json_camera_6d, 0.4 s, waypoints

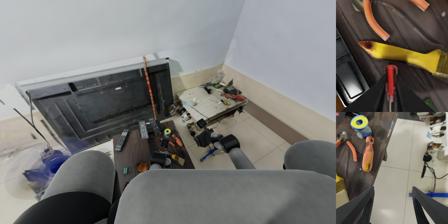R 188 154 725, -37 15 92, 82 -41 40, 53. L -25 293 744, 9 34 94, 98 15 -15, 14. Base. Camera 755, 1 -70 -71
{"right": {"position": [0.188, 0.154, 0.725], "rotation": [-0.436, -0.900, -0.025, 0.820, -0.408, 0.401], "gripper": 0.053}, "left": {"position": [-0.025, 0.293, 0.744], "rotation": [0.189, -0.928, 0.321, 0.978, 0.149, -0.145], "gripper": 0.014}, "base": [0.000, 0.000, 0.000]}

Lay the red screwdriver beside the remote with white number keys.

{"right": {"position": [0.187, 0.154, 0.725], "rotation": [-0.436, -0.900, -0.025, 0.820, -0.408, 0.401], "gripper": 0.053}, "left": {"position": [-0.025, 0.285, 0.736], "rotation": [0.179, -0.928, 0.327, 0.980, 0.139, -0.143], "gripper": 0.009}, "base": [0.000, 0.000, 0.000]}
